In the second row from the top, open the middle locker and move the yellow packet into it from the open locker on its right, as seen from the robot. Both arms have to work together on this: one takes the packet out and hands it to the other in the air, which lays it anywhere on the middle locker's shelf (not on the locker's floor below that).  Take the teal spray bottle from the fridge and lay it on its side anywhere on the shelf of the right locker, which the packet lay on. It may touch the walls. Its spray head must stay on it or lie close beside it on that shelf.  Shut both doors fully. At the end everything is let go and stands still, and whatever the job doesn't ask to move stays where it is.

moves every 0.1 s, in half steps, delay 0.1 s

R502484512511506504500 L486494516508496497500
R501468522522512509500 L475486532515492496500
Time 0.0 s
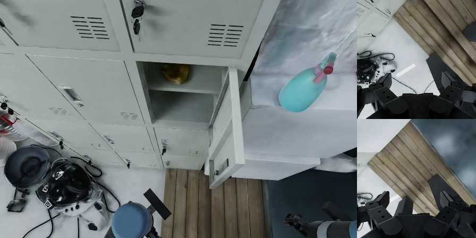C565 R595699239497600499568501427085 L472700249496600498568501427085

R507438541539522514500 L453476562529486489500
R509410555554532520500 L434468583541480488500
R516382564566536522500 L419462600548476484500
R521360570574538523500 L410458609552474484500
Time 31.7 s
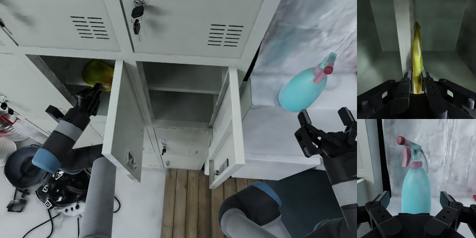C565 R581610308494509599600500506085 L432664358540504592501400504014

L501506504
L501506504
L501506504
L500506502
L500504502
L500504502
L500504502
L500504502
L500504502
L500504502
L500504502
L500504502
R501502520 L500504500500498500526
R502504540 L500504500500498500526
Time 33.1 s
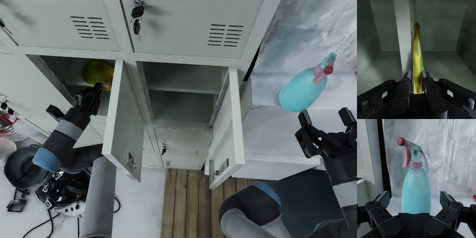C565 R581610308494509599600500506085 L432664358540504592501400503014

R501506571 L500504500500498500526
R501512595 L500504500500500500526
R497516612 L484500486492504503519
R496518618 L465494473485508506500
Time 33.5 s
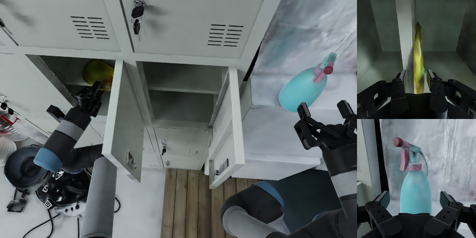C565 R581610314494508599600501506085 L432664359539504592501400504037

R496518606 L449488459479512509500
R496518592 L437482449476514512500
R496516565498500498460 L448480455481512511461
R497514545498500498460 L464480467487508508461
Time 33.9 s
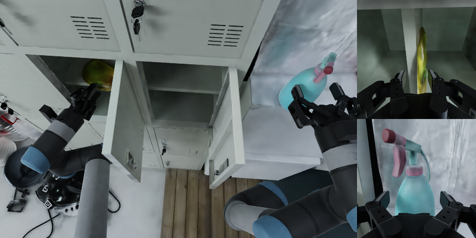C565 R580610325494508600600501506085 L427665355543513589505401512039

R498512529498500498460 L478480477495506505461
R499512518 L488482486
R500512514498500498460 L493482491500502502473
R500512512498500498460 L495482495502502502486
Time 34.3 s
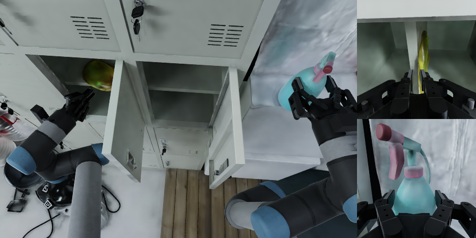C565 R580611329494508599600500506066 L424665352545519587507402517008

R500512510498500498460 L497482496
R499512508498500498460 L500486498
R499512508 L500492498
R499512506
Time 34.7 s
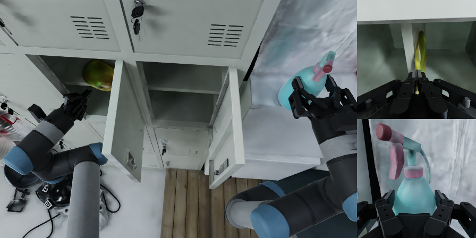C565 R580611329494508600600500506066 L423663352546518587508402516001

R499510506
R499510506
R499510506
R499510506
R499510506 L500504502
R499510506 L508504515
R499510506 L515504528
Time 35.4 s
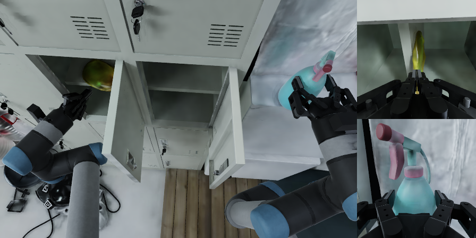C565 R580611329494508600600500506066 L423662352546518587508402516001

R499496506 L520504539
R499482506 L526504549
R499466506 L526504553
R500452502 L529504556
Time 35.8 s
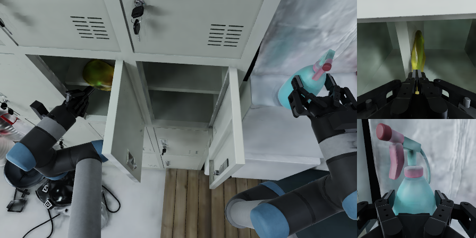C565 R580610330494508599600500506066 L425662355545518587508402516001

R502442498 L529504556
R501436496 L529506558
R503448493 L523506545
R503460493 L517506532
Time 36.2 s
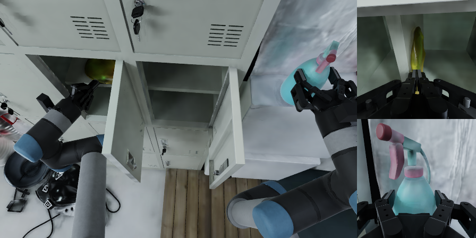C565 R580605331494509599600500506066 L428662362545518587508402516001

R503474491 L511504519
R503482491 L506504511
R503486491 L503504506
R503488491 L502506502
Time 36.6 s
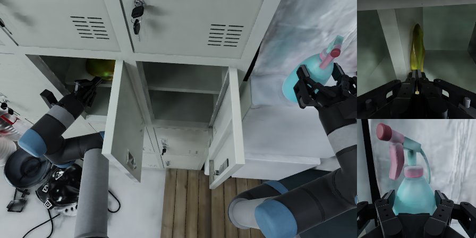C565 R580602331494510599600500506066 L430662364545517587508402516001

R503490491 L500506500
R503492493 L500506498
R501496496 L500506498
L500506498
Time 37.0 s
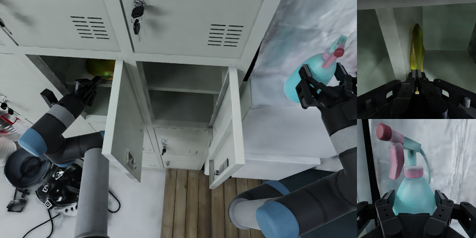C565 R580601330494509599600500506066 L430662365545517587508402515001

L500506498
L500506498
L500506498
L500506498
R488496490502500490490 L485494470
R478490479506500477490 L471482442
R467484469509500466490 L464466388509498517514
R461478460510500460490 L461452340519498531512
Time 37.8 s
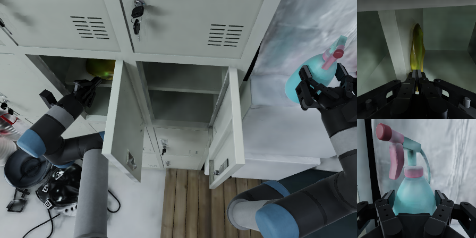C565 R579600329494508600600496506066 L429662363546518587508402516001

R457476456511500456490 L476450311535498557533
R456474452511500456490 L494452294548496575533
R456472452513498453490 L510458290557496590540
R456472450513498453490 L519462288562496598540
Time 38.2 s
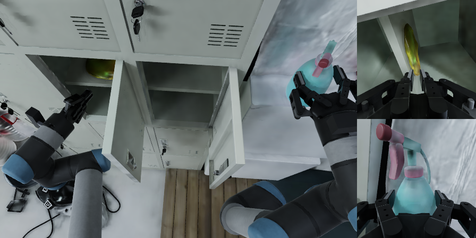C565 R574598324495505600597478505066 L426656343542516590527404504019

R456470450513498453490 L527464285565496603540
R456470450513500453490 L531464283565494607540
R456470450513500453490 L540464275560490614539
R454470451513500453490 L549464270557486621532
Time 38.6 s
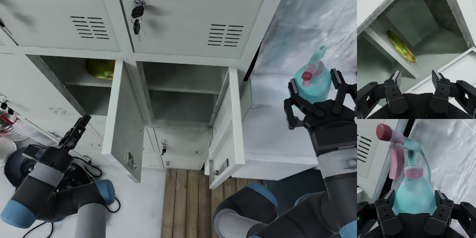C565 R569594318495501600591459505066 L429651319535508593564425482058

R452472453513500453490 L560466266550478626522
R448474455513500453490 L570468264543472629513
R441476463511500454490 L605476307531466605500
R436478468509502454490 L629486352519462580500
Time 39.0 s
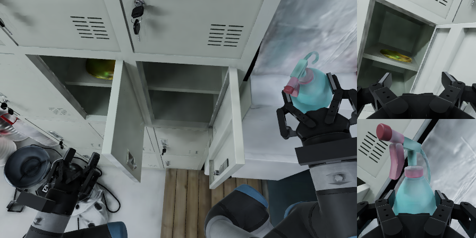C565 R563591313495497600581442502066 L437646293525502597593471477085

R450484478507502465490 L612496399512468551500
R443486483507502465490 L595504463505468530500
R435488488505504465490 L581506514502468516500
R422490494504504461490 L546508549501472508500
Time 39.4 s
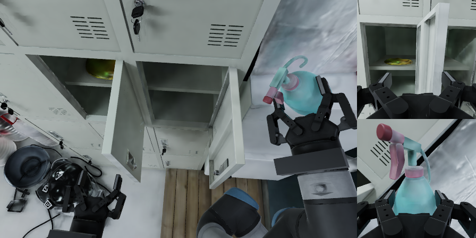C565 R556589310495494600570429499066 L451644280511501599599497489085

R411492498503506457490 L517506570501476504500
R403494499503506455490 L483506559500482502500
R399496502503508453490 L457504545500488502500
R393498505501506457490 L424502530500492500500
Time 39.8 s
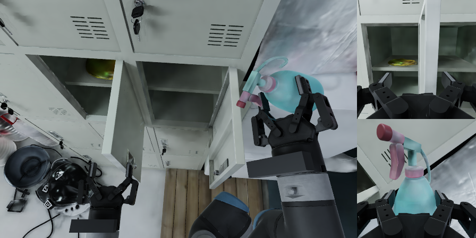C565 R547588309496493600557418497066 L455645288500501600600500500085

R388500508500506464490 L400502522500492500500
R362504512500506464490 L376500524500492500500
R338506515500506464490 L358500526500492500500
R316510517500508462490 L346500538500492500500
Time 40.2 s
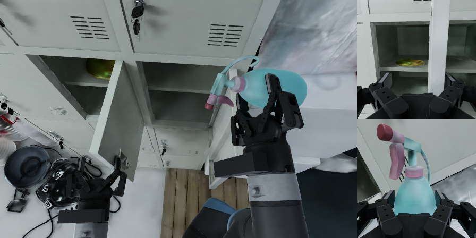C565 R534587309498493600543410495066 L445645292497501600600500503085

R303514519497508458490 L340500549502492500500
R309548522491508457490 L341500568502490500500
R321578522483506458490 L345500581502490502500
R366620521474506462490 L353500598502490502500
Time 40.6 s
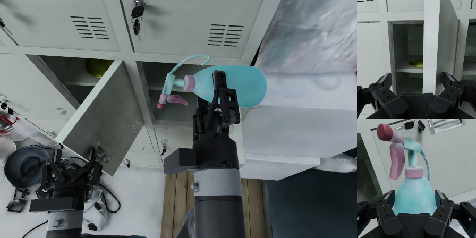C565 R512589311500494600527404494066 L427645299493501600600500507085

R404658523464504467490 L363500609500490502500
R441684523459504472490 L378502623500490500500
R467700523454504477490 L387502633500490500500
R485708523452506479490 L407502640500490500500
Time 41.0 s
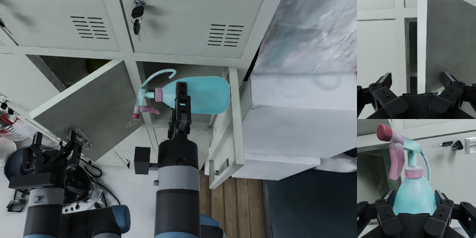C565 R500605314502507600513401507066 L411645312489501599599500511085

R496712525452506481490 L420502646500490500500
R505704548453506483490 L439502641500490500500
R511696569453504485490 L454502633500492500500
R513656585460504490490 L469500614500492500500
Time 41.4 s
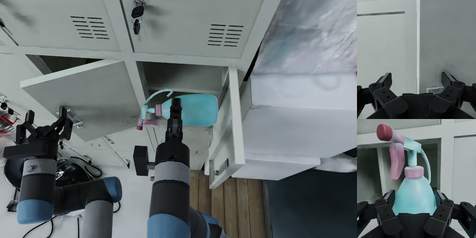C565 R498628317505526597506403525066 L401645330485501599599500515085

R515620593467502493490 L481500598500494502500
R512580575477502497490 L490500578
R508552553486502498490 L496500563
R503532534492500499490 L500500551500496500500
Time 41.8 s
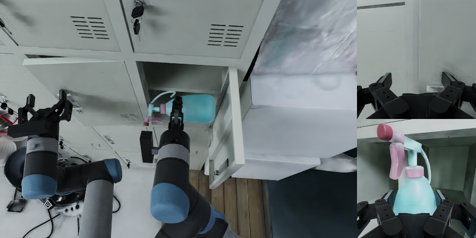C565 R500643326507539592503408538066 L399645343483501598598500517085

R501522518 L503500542
R498516512 L502500528
R497512509 L501500516
R497510507 L499500508
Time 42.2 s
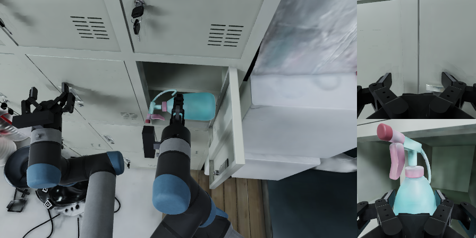C565 R501645329507541591503409541066 L399646349481501598598500519085

R499508504
R498504502
L497500496
L497500496
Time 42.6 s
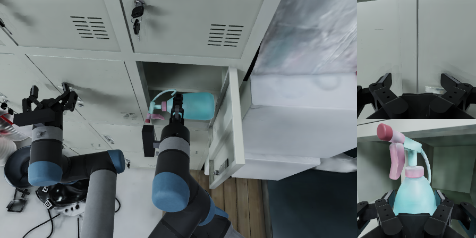C565 R500647330507541591503409541066 L399646350481501598598500519085

L497500496
L497500496
L497500496
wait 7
R508504525 L498498484500506500500
R514510552498500500490 L495498468500512500500
R523518598496502501490 L489498443500522500500
R531526633494502501490 L484498422500528500500
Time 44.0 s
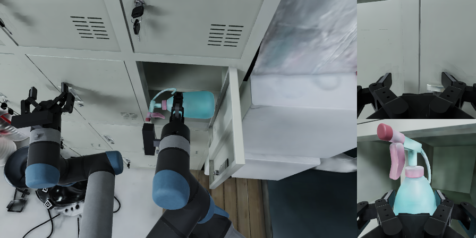C565 R501647332507541591503409541066 L398646348483501599599500517085

R530524655494502501490 L481498406500534500500
R530520665 L478498396500538500500
R528516668 L481498404502534500500
R527512670 L482500414502530500500
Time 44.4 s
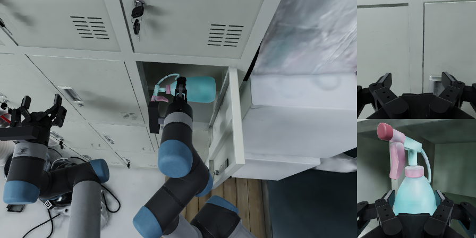C565 R503650349507544590503410543066 L396646338496501600600500504085

R524510668 L488500439502522500500
R524510668 L494500460500514500500
R520512641 L497500478500508500500
R517516611 L498498488
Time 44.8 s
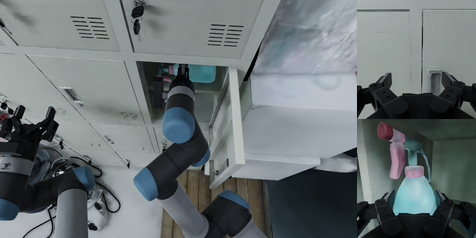C565 R506652369508544589503410544066 L394646330506501600600500494085

R514518577 L499498494
R512518553
R509510531500500500519
R509504519500500500519
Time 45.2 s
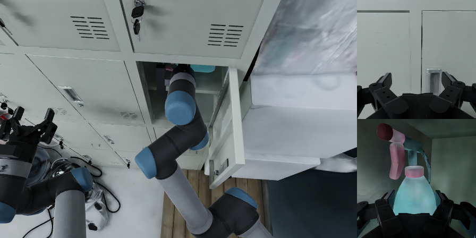C565 R507655380508544589503410544066 L394645328508501600600500492085

R508496511500500500519
R507492505500500500519
R505486491500500500518
R504482477
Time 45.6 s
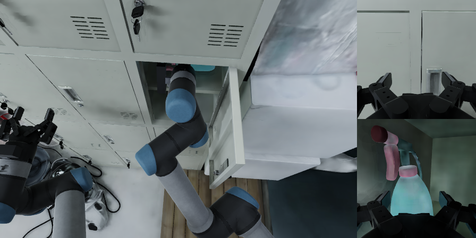C565 R507655381508544589503410544083 L394645328508501600600500492085

R502476463
R500472451
R498472446
R495474442
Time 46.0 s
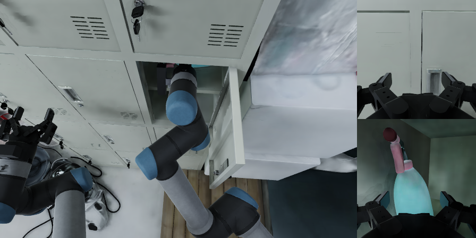C565 R507652378508544589503410544085 L394645328507501600600500493085

R493474414505502507500
R489474388508504513500
R485476351516510522500
R482478321521512531500
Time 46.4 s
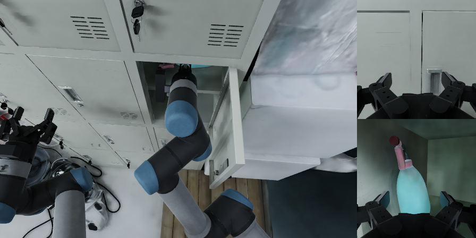C565 R507647368507542590505409542085 L394645328507501600600500493085

R480480297523514541500
R480484282524516551500
R485488276523512571500
R491492273520508590500
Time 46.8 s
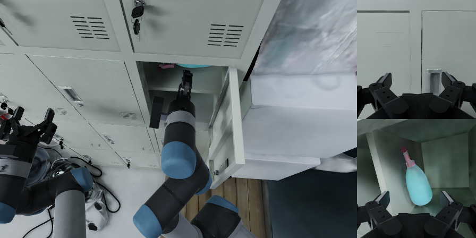C565 R504643345506535594522408533085 L394645328507501600600500493085

R495496276519502606500
R499498277517498619500
R502500279516496625500
R502500281516494629500
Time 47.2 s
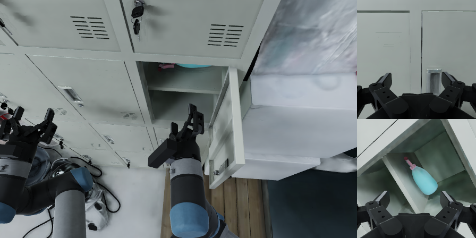C565 R503641317495526596559423524085 L394645328507501600600500493085

R502500283514494629500
R502498283515492631500
R528498293511482620500
R554500305507472608500
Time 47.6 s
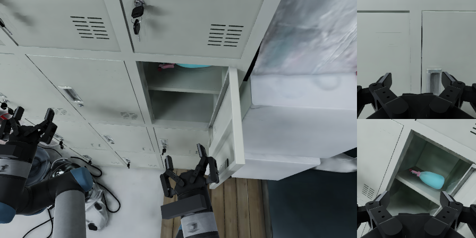C565 R503640291482513597590462522085 L394645328507501600600500493085

R598502341502456579500
R634504376498442551500
R638506410498440529500
R631504433498444514500
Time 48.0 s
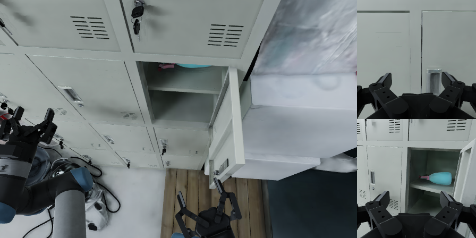C565 R513640271464502593593496536085 L394645328507501600600500493085

R596504455499460506500
R564504470500474502500
R536502482500486502500
R519502491500492500500
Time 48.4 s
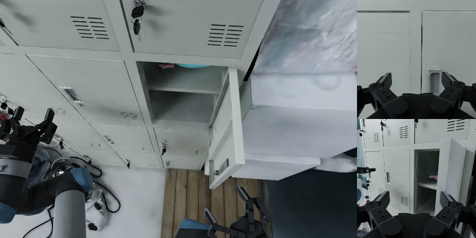C565 R525640264447500585585499553085 L394645328507501600600500493085

R510500496
R506500499
R504500499
hold
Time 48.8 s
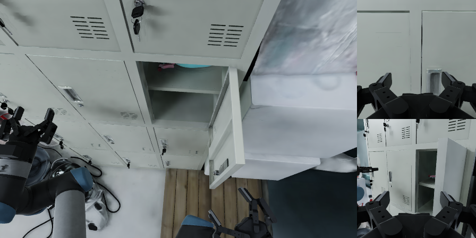C565 R527640264445500583583499555085 L394645328507501600600500493085

hold
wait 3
R499500522500498500500
R501500542500494502500
R497500569500490500500
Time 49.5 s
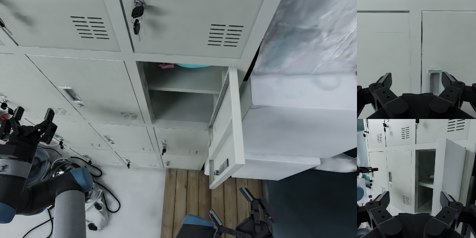C565 R528640264444500583583500556085 L394645328507501600600500493085

R492502592500486500500
R477502585498490500500
R462504569498494500500
R438506554498500500500
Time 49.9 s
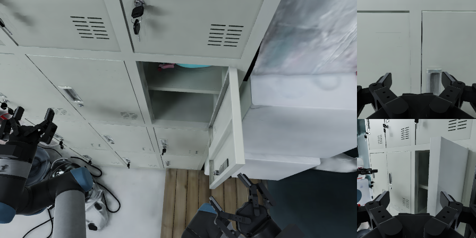C565 R527639273441499581581500559085 L394645328507501600600500493085

R417506541498506498500
R391508543500510498500
R372508546500514498500
R357508559500518498500
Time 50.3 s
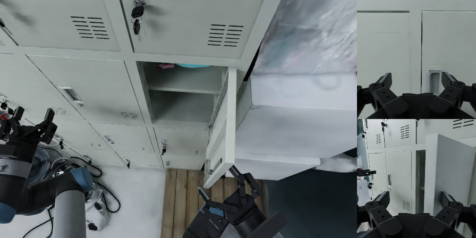C565 R519639278442499582582500558085 L394645328507501600600500493085

R349508570498520498500
R347508585498520498500
R349508597498522498500
R357510609498522498500
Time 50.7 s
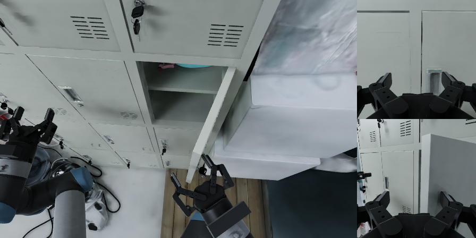C565 R503639286449499586586500551085 L394645328507501600600500493085

R363510619500522498500
R375512631500522498500
R384512640500522498500
R400512649500522498500
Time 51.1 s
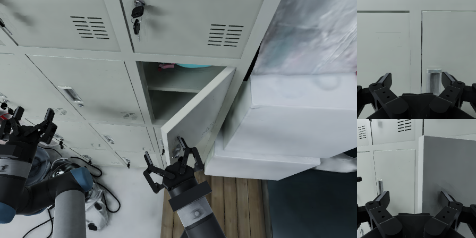C565 R487639300457499590590500543085 L394645328507501600600500493085

R415510655500522498500
R433508656500522500500
R448506656500522500500
R466504643500520500500
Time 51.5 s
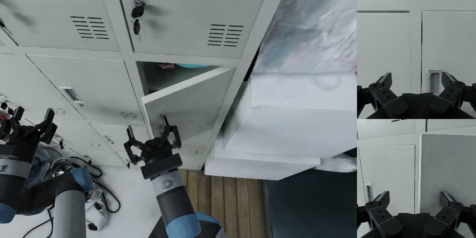C565 R476640317466500594594500534085 L394645328507501600600500493085

R478504629500518500500
R488502607498514500500
R496502590498510500500
R501502573500508500500
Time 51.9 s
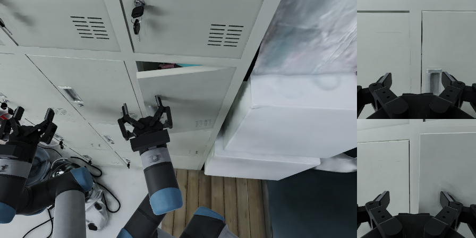C565 R472640333473500596596500527085 L394645328507501600600500493085

R504500562500506500500
R506500552
R505500548500504500500
R506500536
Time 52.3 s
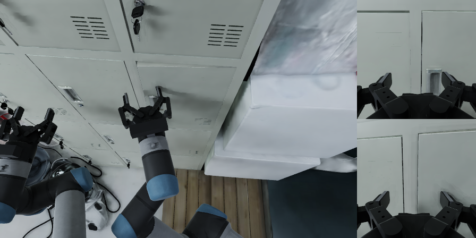C565 R473640340476500597597500524085 L394645328507501600600500493085

R504500524
R502500514
R501500508
R504500487
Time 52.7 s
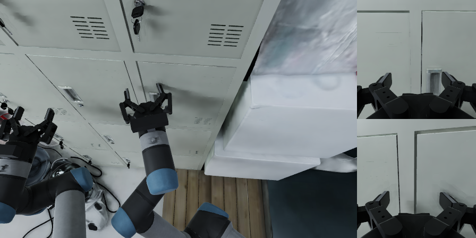C565 R473640343477500597597500523085 L394645328507501600600500493085

R509500466
R516500435
R520504408
R519508404
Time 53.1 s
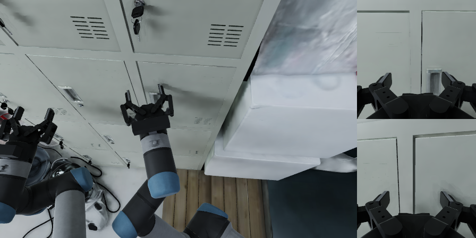C565 R475639340477499597597501523085 L394645328507501600600500493085

R518510406
R511512431
R505512455
R500512476
